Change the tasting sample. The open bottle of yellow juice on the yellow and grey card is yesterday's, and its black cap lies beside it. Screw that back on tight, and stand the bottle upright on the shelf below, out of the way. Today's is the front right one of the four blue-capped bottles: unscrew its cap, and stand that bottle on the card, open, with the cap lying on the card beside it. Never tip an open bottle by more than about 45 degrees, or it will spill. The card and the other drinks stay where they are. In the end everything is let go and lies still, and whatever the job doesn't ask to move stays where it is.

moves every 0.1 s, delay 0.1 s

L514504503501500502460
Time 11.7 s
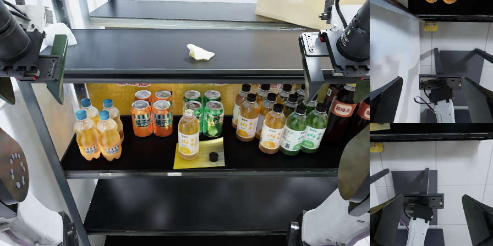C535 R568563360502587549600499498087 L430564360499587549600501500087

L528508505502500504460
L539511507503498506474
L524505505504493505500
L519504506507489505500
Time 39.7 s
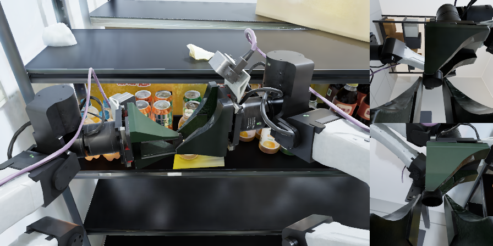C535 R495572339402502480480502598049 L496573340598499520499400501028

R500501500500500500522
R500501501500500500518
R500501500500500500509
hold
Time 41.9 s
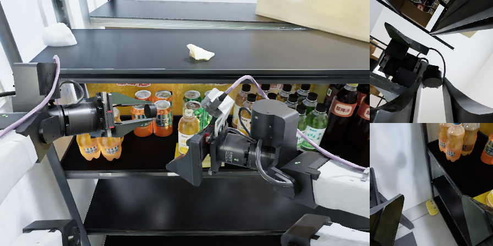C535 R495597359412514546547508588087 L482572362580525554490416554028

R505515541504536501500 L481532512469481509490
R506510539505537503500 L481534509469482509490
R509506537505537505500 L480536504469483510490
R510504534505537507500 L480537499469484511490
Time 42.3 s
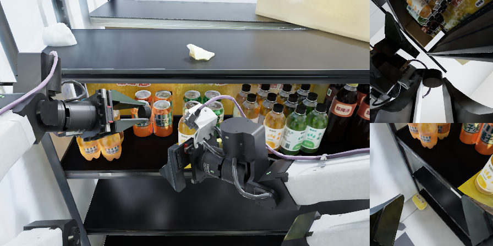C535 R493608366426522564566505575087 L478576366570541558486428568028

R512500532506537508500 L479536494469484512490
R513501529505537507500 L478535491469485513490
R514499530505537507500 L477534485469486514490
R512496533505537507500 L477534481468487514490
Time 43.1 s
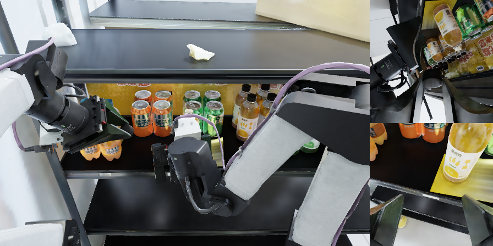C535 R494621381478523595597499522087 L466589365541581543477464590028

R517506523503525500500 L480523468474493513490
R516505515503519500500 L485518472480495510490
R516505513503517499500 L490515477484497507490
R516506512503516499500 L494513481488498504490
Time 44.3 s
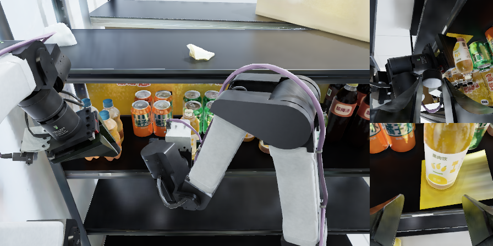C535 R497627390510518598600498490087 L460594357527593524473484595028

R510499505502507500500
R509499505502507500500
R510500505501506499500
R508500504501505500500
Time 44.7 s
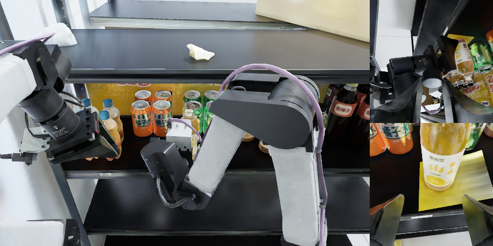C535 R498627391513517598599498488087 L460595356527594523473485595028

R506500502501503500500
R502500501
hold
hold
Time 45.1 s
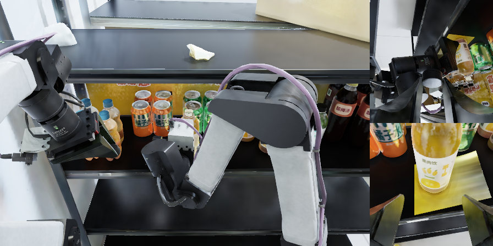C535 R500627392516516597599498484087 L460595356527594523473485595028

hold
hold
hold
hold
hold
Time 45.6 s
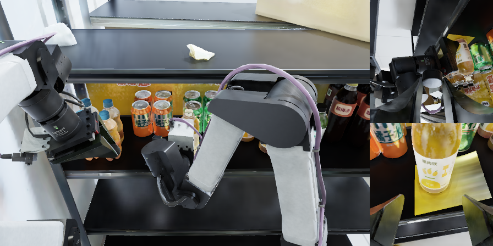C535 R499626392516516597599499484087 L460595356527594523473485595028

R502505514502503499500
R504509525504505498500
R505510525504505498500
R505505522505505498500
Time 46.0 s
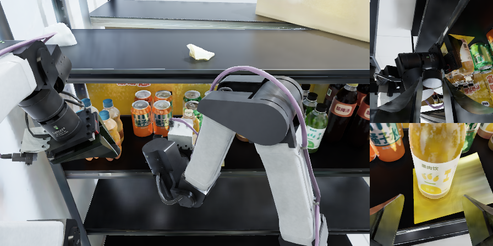C535 R500629397520514597598498480087 L460595356527594523473485595028

R502499519505504500500
R501499519505504500500
R503500514504503500500
R503502511503502499500
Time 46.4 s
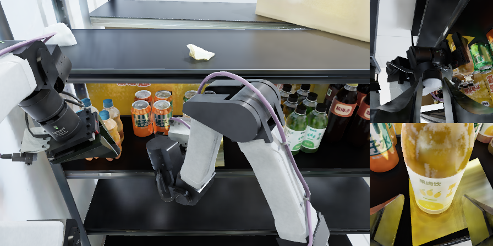C535 R502631403525510596597498475087 L460595356527594523473485595028

R503502509503502499500
R503501509503502499500
R503501508502502499500
R503501507
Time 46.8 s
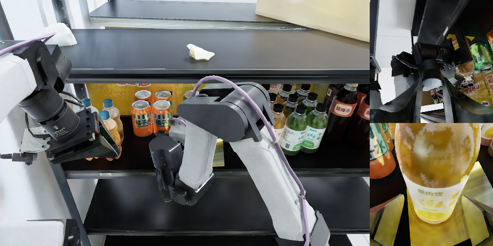C535 R503632406528507596596499472087 L460595356527594523473485595028

R502502507502501499500
R502503505
R501503503
hold
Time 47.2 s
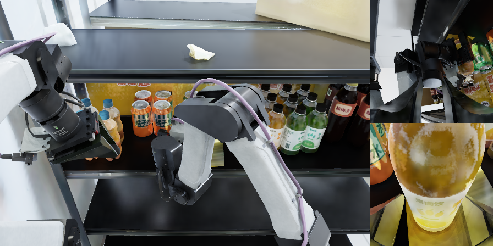C535 R503633409530505595595499470087 L460595356527594523473485595028

hold
hold
hold
hold
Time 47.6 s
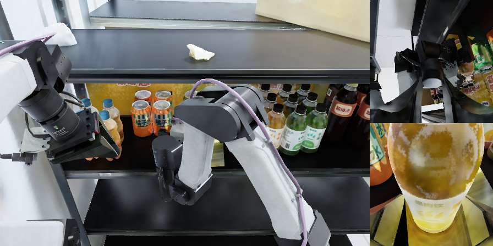C535 R504632409530505595595500470087 L460595356527594523473485595028

hold
R500502499499500499460
R499502499499500499460
R499502499499500499460
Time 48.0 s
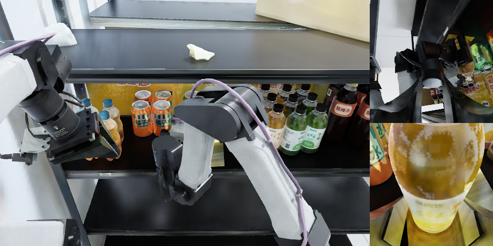C535 R504632409530505595595499470071 L460595356527594522473485595028

R499502500499499499460
R499502500499499499460
R499502500499499499460
R499487500
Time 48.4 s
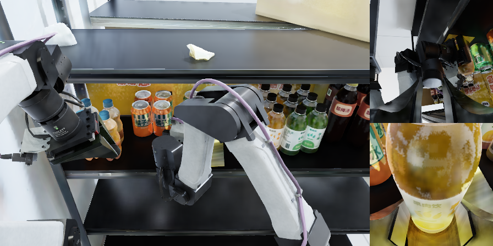C535 R504632409530505595595499470061 L460595356527594522473485595028

R499472500
R499467499
R498455498
R497444497503499504490
R493451483504496504490
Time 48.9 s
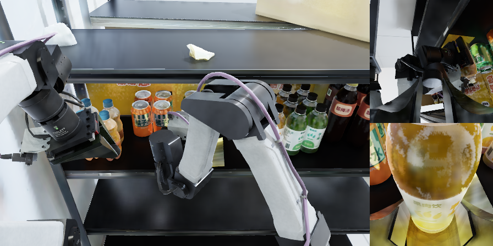C535 R504628409530508595595492471061 L460595356527594522473485595028

R489462469503492504490
R486476461502490503490
R484484457501489502490
R485483459503490504490
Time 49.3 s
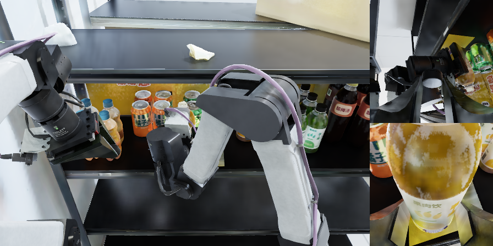C535 R501623400522509597597488479061 L460595356527594522473485595028

R487482459504491506490
R487483459504491507490
R487484459504492509490
R488485460504493510490
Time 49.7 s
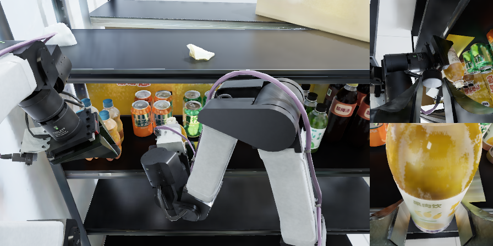C535 R496626386507512599598481495061 L460595356527594522473485595028

R489489462504493510490
R490494462503493509490
R491497464503494509490
R490500464502494509490 L506504495498504500490
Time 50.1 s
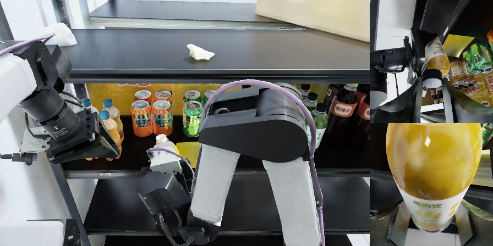C535 R491630373493514599597479510061 L460595356527594522473485595028

R492505465502494508490 L513507491496507501490
R494511466501494507490 L517510488495510502490
R496515466501494506490 L516511487495510502490
R495513466500494507490 L514511487495509503490
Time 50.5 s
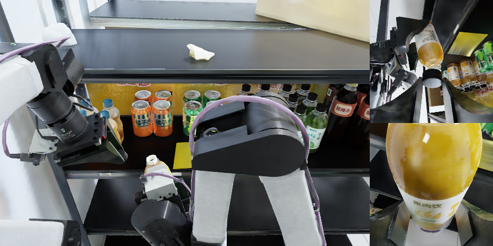C535 R487636361480516597594477523061 L465597353528595516483488598028

R494511467500494508490 L513511487495508503490
R495511468500494508490 L512510487495508503490
R498511472501496506490 L510510488495507503490
R499508477501497506490 L508508489496506503490
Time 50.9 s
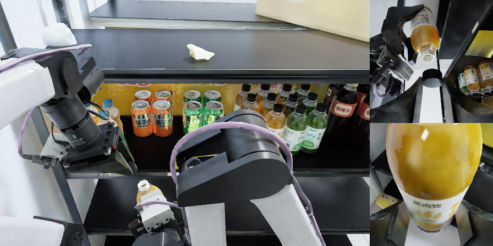C535 R483644349468519593590477537061 L470600348527596508496493600028

R499503482502499507490 L506507491496505503490
R499499487502501507490 L504505493497503503490
R500494493502503508490 L503506493497503503490
R499488498503504509490 L503506491497503503490
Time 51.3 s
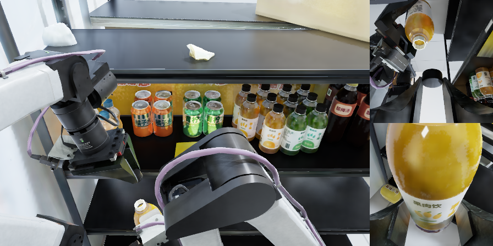C535 R482649343461522589586475544061 L473602345525597502504496600028

R501487501503505508490 L503506491497503503490
R502487502503505508490 L502505492497503503490
R501486502503505508490 L502505493497502503490
R501486502503505508490 L502505492497502503490
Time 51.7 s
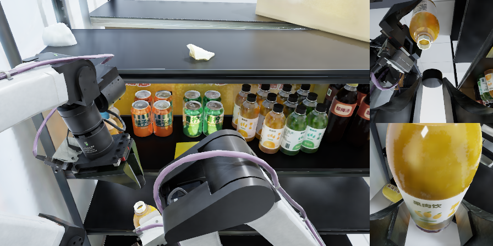C535 R482649342461522589587476544061 L474604343524597499510499600028

R501487501503505507490 L502505492497503503490
R501489501502504506490 L500504494498501502490
R501492501501503504490 L498503497
R500494501501502503490 L497502498
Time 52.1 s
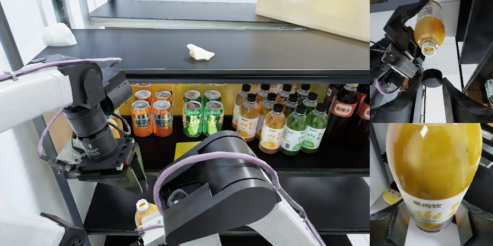C535 R483648342462518591589478541061 L476605341522597497514500599028

R499495500 L498500499
R498496500 L498500499
R498497499 L498500499
R498498499
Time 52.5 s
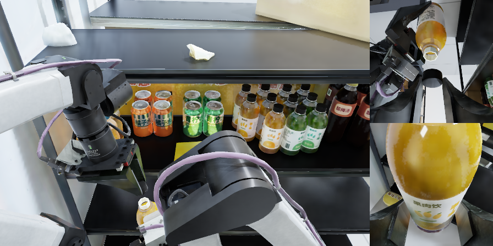C535 R483647343464516592590480539061 L475605341522598496513501599028

R498499499
hold
hold
hold
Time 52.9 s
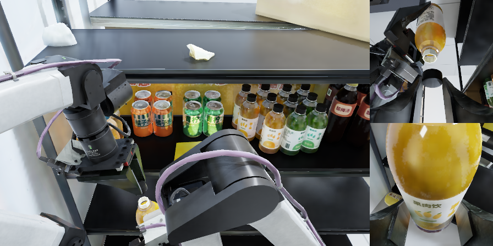C535 R482646343464516592590481539061 L475605341521598496512501599028

hold
hold
hold
hold
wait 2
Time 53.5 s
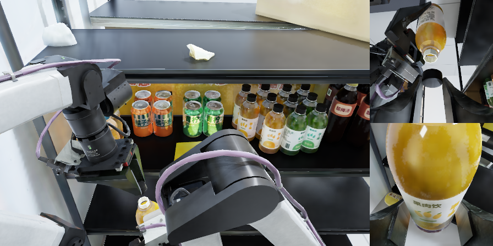C535 R482646343464516592590481539061 L475605341521598496512501599028

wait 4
L500506500500500500507
L500512499
L501516500
L503515504
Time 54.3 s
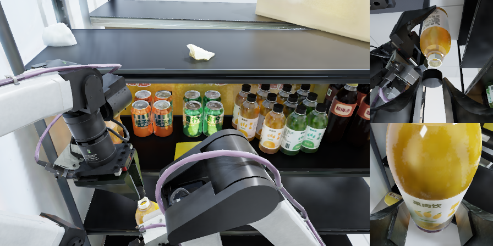C535 R482646343464516592590481539061 L474608338520598493512505599029

L506513508504500499500
L507512509505500498500
L508510509505500498500
L507511509504500498500
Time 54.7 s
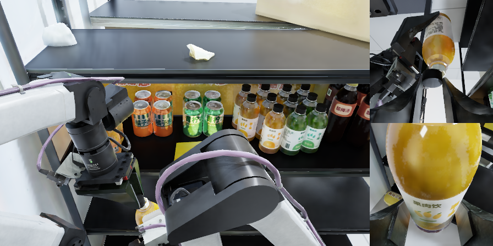C535 R482646343463517592590480540061 L474612338519598493512505599029

R500498501 L506509506503500499500
R500497502 L504509504
R501497502500502503490 L504508503
R501497502 L504507503
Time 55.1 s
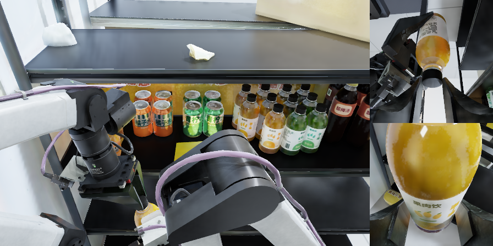C535 R482647342462517591589479541061 L475615339520598496512502599029

R501498502 L504507503504518499500
R500497502 L504506503508535498500
R500497501 L504505503510550498500
R499497501 L503504503512559497500
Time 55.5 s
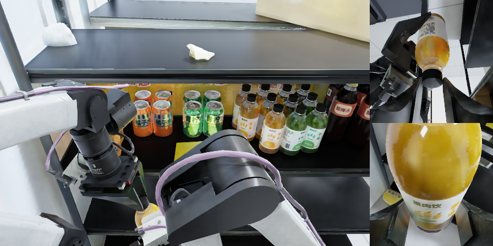C535 R483647342463517591589479540061 L475615339520598497520499598029

R499497500 L503502503512563497500
R498496500500500503490 L503502503513565496500
R498496500500500503490 L503503503514566496500
R498496500500500503490 L503503503514566497500
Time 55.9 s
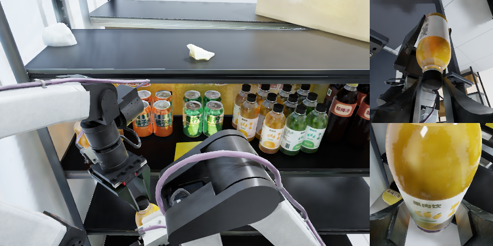C535 R483647342463518591589478540061 L476616340520598496571489569029

R498496500 L502503502514566497500
R498497500 L502504502513565498500
R499498501 L501504501512565498500
L501505502512564498500
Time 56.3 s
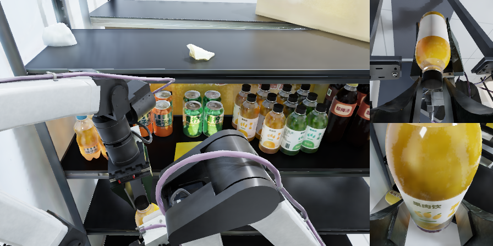C535 R482647342462517591589481541061 L477615340521598497597480515029

L501505502512564498500
L501506502512564499500
L502506502511564499500
L502506503511563499500
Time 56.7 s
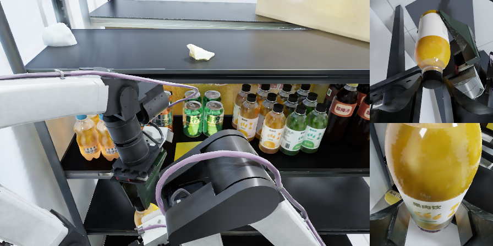C535 R482646342462517591589480541061 L477615339521598497587480455029

R502500501 L501505504508545499500
R503501501 L501504505505528500500
R503501501 L500503505502515500500
R503501501 L500503504501509501500
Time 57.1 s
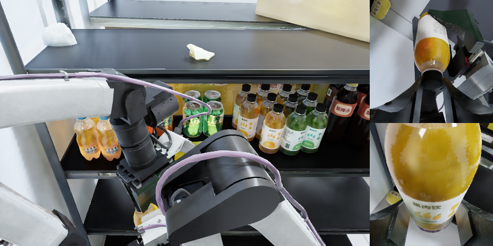C535 R481646342461517591589481541061 L477616339521598497562484423029

R503501501 L501503503500506501500
R503501501 L501503504500505501500
R503501501 L501503504500504501500
R503501501 L501503503501504501500
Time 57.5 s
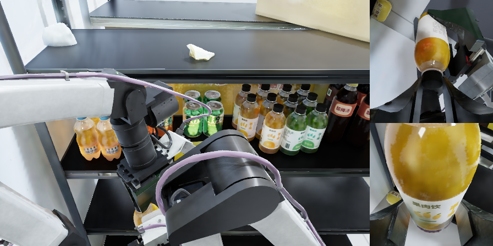C535 R481646342461517591589481541061 L477616339521598496559484421029

R503501501 L501503503501503501500
R503501501 L500503503
R502501501 L500502503
R502500501 L500502503
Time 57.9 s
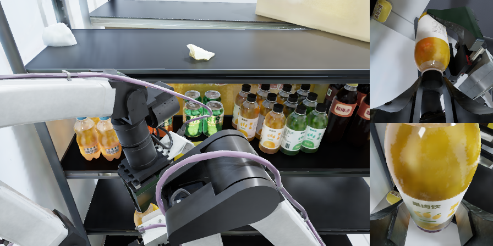C535 R482646342462517591589481541061 L477616339521598495557484420029

L500502503
L500501503
L500501503
L500501503
L500501503
L500501503
L500501503
L500501503
L500501503
L499499503
L499496503
L499496502504517500500
L498497501508535500500
